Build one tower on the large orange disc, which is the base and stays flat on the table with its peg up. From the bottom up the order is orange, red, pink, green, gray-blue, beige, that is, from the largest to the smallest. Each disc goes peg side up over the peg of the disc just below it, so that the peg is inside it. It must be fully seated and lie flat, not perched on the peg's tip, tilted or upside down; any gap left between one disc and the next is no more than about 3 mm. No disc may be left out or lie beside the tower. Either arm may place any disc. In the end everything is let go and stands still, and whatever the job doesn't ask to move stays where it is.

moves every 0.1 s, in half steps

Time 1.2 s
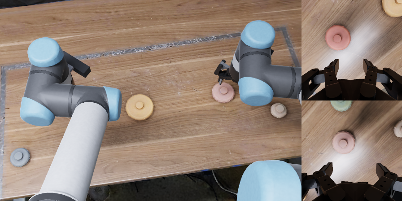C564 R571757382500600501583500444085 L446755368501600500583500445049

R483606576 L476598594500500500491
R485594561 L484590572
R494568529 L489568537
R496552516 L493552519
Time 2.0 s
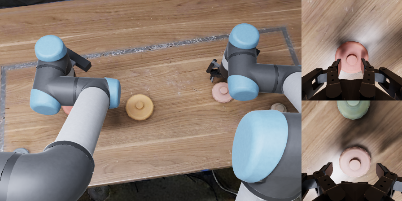C564 R569777395500600501583500444085 L443774383501600501583500445040

R499504496 L499504496
R499504496 L499502496
R499502496
R500502498
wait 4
L502510500
L504520501
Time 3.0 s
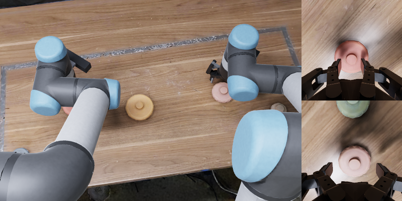C564 R569778394500600500583500444085 L443775383501600500583500445040

L504526501
L502526500
L502516500
L502508500
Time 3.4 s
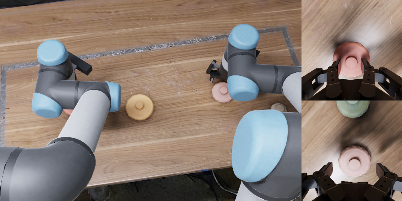C564 R569778394500600500583500444085 L443778383501600501583500445040

hold
hold
L502502500498500500491
L502502500498500500491
L502500500500500500461
